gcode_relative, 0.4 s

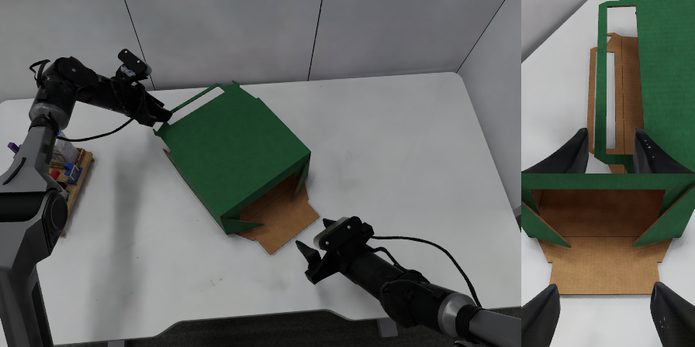R 249 -128 105, 67 47 -58, 58 -82 0, 61. L 536 170 126, 23 -58 -78, -81 -55 18, 29. Camera 12 -15 845, 45 -2 -89, -5 -100 0

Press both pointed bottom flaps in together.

T1 G91 G1 X0.0 Y0.0 Z0.0 A0.0 B0.0 C0.0 S59.9
T2 G91 G1 X1.2 Y2.5 Z32.9 A-0.5 B-3.8 C0.9 S28.0
